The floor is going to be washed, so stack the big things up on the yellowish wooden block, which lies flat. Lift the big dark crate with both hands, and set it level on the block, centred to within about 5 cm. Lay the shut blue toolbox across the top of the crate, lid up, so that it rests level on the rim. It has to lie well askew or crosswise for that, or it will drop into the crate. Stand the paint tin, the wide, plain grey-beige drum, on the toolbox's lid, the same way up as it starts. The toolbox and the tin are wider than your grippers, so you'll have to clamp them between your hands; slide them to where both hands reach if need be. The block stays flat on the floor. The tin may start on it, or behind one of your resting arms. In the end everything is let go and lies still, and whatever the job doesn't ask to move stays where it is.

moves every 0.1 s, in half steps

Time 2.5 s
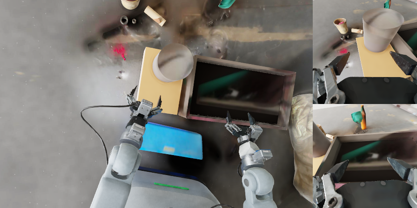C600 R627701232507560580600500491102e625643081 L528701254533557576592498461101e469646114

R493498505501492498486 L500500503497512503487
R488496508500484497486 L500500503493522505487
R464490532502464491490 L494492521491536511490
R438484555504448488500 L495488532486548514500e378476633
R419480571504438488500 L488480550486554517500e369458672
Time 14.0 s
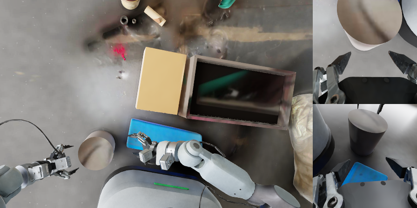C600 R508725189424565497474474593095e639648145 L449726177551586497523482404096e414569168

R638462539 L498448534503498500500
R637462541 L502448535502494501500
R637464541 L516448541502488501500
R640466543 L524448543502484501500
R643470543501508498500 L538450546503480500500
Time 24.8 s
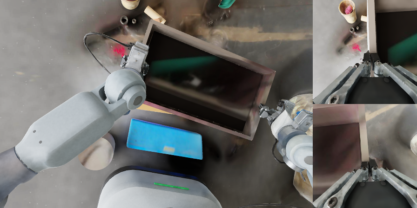C600 R640689241514589542595500467003e680608135 L513689284516588544593500464003e431598199

R378538520500502500497 L387534548
R386542521501502498497 L394540545498502499498
R394546520501502498497 L401546543
R412544514 L418546531497500500498
R433540507497500500497 L436542523
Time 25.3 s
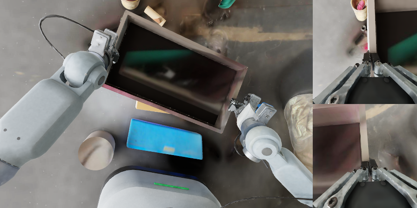C600 R616699246516589542593501464003e668624149 L490698294518589543592501461003e428593196

R461532504 L462532513e502486510
R476526504 L475528508e504486511
R486522501e496500512 L486520504
R490518502e498496512 L491516505
R494508501 L495508503
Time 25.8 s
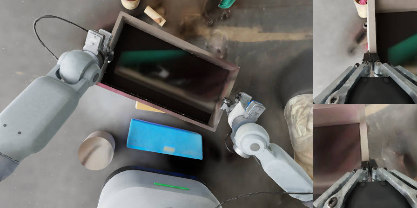C600 R612704247516590542593501464003e665626153 L487703295517589542592500461003e428592197

R497502500 L496504502
R494500501 L496504502
R494500501 L496504502
R496500499 L496504502
R496502499 L494502501
R496502499 L494502501
R496500499
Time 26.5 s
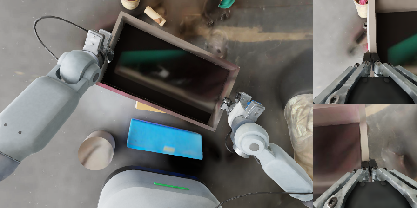C600 R612704247516589542593500464003e665626153 L487704295518589542592500462003e429593197

R496500499
R496500499
R496500499500500500540 L497498500500500500540
R496498499500500500540 L497496500500500500540
R494480488497494500540 L496484489499508502540
R498464478494488501526 L496476476497514503538
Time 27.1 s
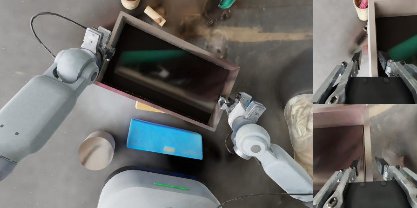C600 R610700247514589543595501467045e666624153 L486700296519588543591501459046e427590196

R489422473496476502513 L500448449500532503526
R477398461496468502506 L508430419499550504515e459436449
R466406447497460503500 L510434382499560507500e454434430
R460428435496456505500e553420481 L521444363501566506500
R466464418495456503500e552418470 L526472341499568504500
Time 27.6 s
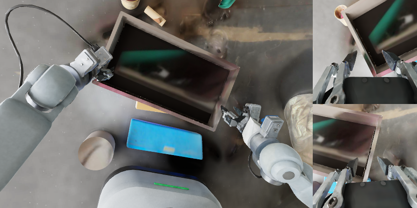C600 R602680236498591542600503499055e676611148 L487683275533588534561507421066e418578181

R474486412496456502500 L527486342501568506500
R479518393492456504500 L529512336499568507500
R486536383492458504500 L531528337498568506500
R496562371490460502500e530442424 L532554343498566506500
R501578365490462502500e524440429 L530568352498566506500
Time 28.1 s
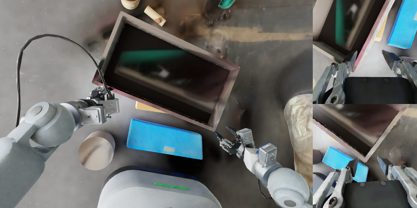C600 R598686211480591536593506537055e685597132 L494687240543589514504514401066e414573169

R511592365489466501500 L531586366495562506500
R514602368489468501500 L529594385498558506500
R518610373490472502500 L532604403498554506500
R524616378490476502500 L528612415498550506500
R522624384490478500500 L531620430498550506500
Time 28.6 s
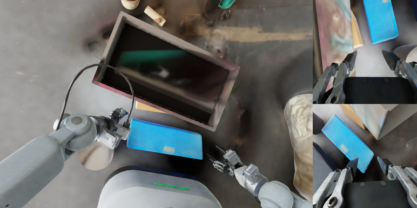C600 R599709183469592525578510561055e686591121 L502710219541591495454515413066e418580180

R521628391490480500500 L527628437497548507500e538584567
R513622405492486501500 L528624453498542506500e545592559
R511616419494492498500 L527618463498536506500
R505584443494496498500 L514590476498530506500
R504558460 L506566479497522503500
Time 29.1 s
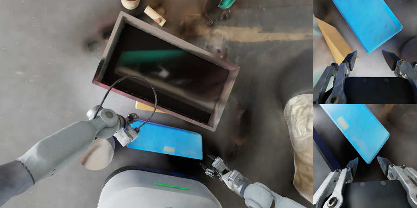C600 R600733166466592519572512568055e684599123 L511734212534592483427514434066e428598194

R507528482 L493538487499510504500
R506514487 L491518485
R505506491 L494508485
R505506491 L494508485
R505506491 L494506485
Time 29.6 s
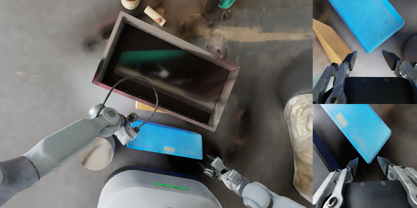C600 R600735166466592519572512568055e684601124 L510737212532593482425514436066e430600196

R505506491 L495506483
R503504493 L496506489
R502502494 L499502492
L500502497
L498500499
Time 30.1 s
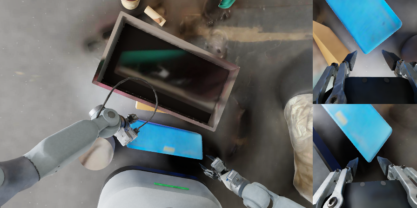C600 R600736165467593518572513568055e684600125 L510738211532593481425513436066e430600196

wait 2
Re503492528
Re505484558
Re503482572
Re500480577
R505500507e496480582
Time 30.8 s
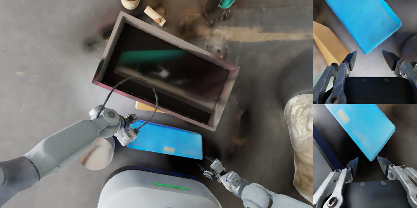C600 R599736163466592517572514568055e684598136 L509738211532593481425513436066e430600196

R509498515e492476589
R514498511e489474594
R516500505e483474597
R519500502e479474599
R519500502e475474598
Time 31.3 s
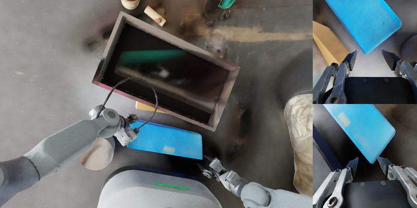C600 R598736164465592518572514568055e682595151 L509738211532593481425513436066e430600196

R520500504
R519500502
R516500503
R507500503
R506500502
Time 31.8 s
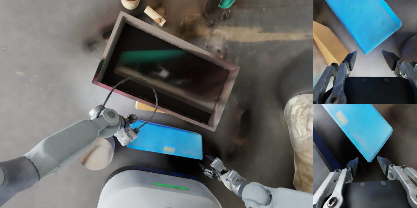C600 R600736164466592518572513568055e680593158 L509738211532593481425513436066e430600196

hold
hold
hold
hold
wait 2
R502518501 L502518501
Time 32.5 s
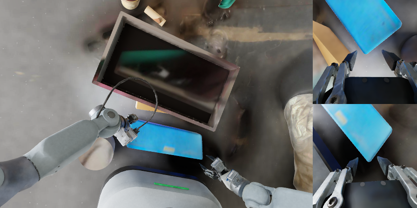C600 R600737164467593518572513568055e679594159 L509738211532593481425513436066e430601196

R503536500 L502536501
R504556498 L502558501
R506568499 L499570502
R499562507 L504564495
R494550513 L508552491
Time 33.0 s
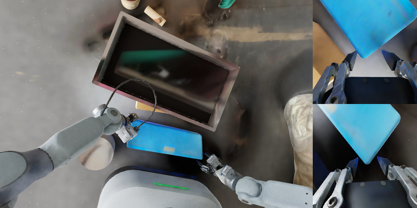C600 R600750165467593518572513568055e674602163 L511751210532593481425513436066e436608198

R488528518 L513530487
R487512516 L514514483
R487502513 L517504483498502499500
R484498513503500503500 L521500481
R479494516505500504500 L526498477497502495500
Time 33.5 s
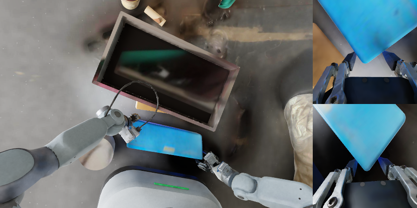C600 R599752167467593518572513568056e672606165 L513754210532593482425513435067e438610199

R472490521505498507500 L531496474495502493500
R466486524504498508500 L539494470493504492500
R459484529505498509500 L548490466493504489500
R460484527505498509500 L548490466493504489500e505514494
R460484527505498509500 L545490467495504491500
